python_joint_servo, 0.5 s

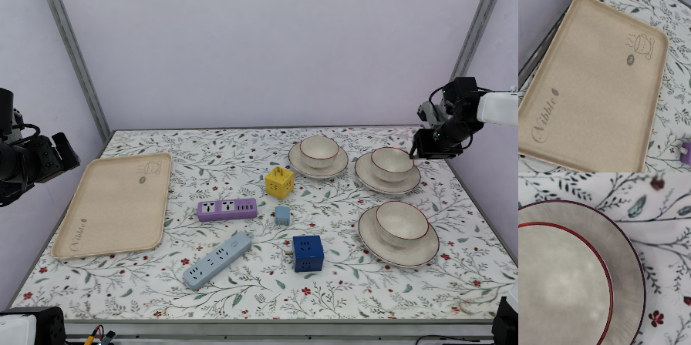R joints -3 113 88 -39 -9 -4, 479 -399 106, 45 12 -88, 8 -99 -10, 45. L joints 1 52 63 -57 -5 -28, 255 422 260, 68 11 -72, 42 -87 27, 94. Camera -199 12 654, 75 3 -66, 1 -100 -2
right.servo_j([-0.044, 1.973, 1.542, -0.674, -0.154, -0.069])
right.gripper.move(0.045)
left.servo_j([0.025, 0.916, 1.091, -0.987, -0.094, -0.496])
left.gripper.move(0.094)

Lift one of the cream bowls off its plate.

right.servo_j([-0.036, 2.081, 1.579, -0.585, -0.148, -0.059])
right.gripper.move(0.044)
